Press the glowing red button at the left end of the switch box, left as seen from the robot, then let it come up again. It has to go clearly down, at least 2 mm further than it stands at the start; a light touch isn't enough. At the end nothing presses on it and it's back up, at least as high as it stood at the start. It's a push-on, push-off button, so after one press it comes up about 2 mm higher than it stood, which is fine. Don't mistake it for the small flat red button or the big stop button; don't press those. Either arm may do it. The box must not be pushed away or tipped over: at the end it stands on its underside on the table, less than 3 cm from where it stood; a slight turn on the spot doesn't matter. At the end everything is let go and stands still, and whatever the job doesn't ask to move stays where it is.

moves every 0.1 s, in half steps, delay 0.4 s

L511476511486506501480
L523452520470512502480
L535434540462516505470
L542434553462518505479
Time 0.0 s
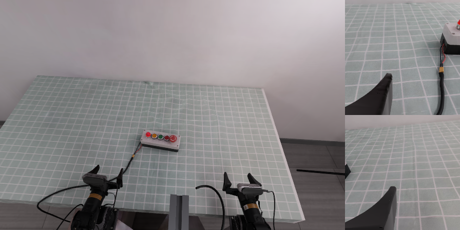C555 R574701313497531595600510500100 L435705320512536592599503487100

L548452563462516505471
L551464567464514504479
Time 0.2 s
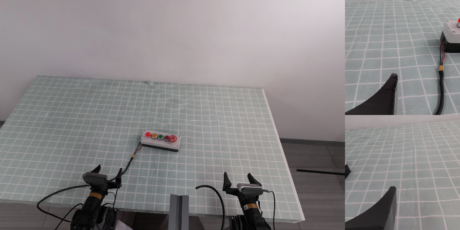C555 R574701313497531595600510500100 L437701322514546588598503483075

L538478554472510504490
L538486554476508506479
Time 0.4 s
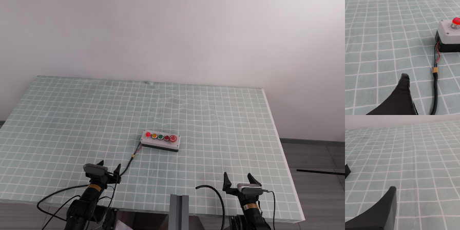C555 R574701313497531595600510500100 L440696327518555581597502477056

L546492559474510506479
L546494555476508504490
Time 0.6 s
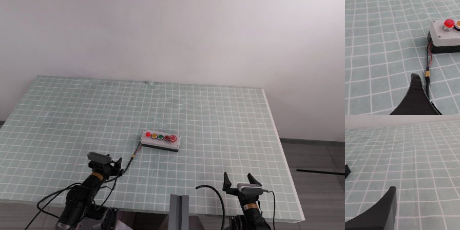C555 R574701313497531595600510500100 L444693331520562576596502473041

L548500557476508506479
L552506559476510508480
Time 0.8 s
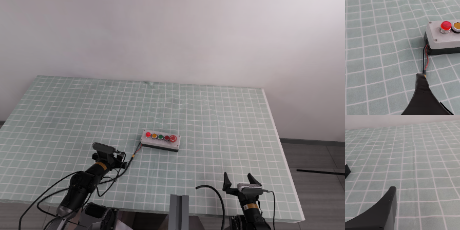C555 R574701313497531595600510500100 L446692335520567571596502471030

L552508557478508505494
L556516554478508507500
